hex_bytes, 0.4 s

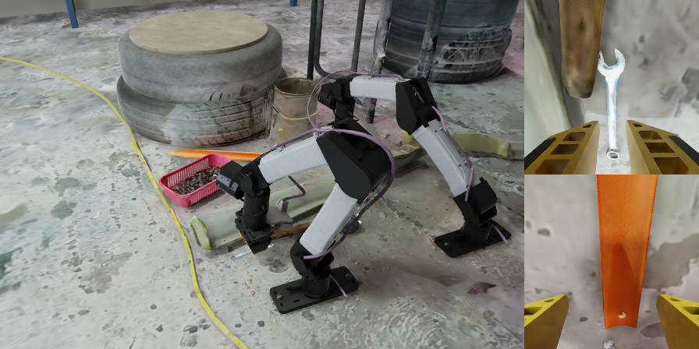R 259 764 1260, -1 100 5, -44 -5 90, 76. L -24 760 801, -7 99 12, 48 14 -86, 23. Camera 788, 0 56 83, 100 0 0

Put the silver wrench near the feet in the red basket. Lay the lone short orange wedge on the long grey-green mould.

8277E687A8257FC7DC33982580086D7FE8097F7C42
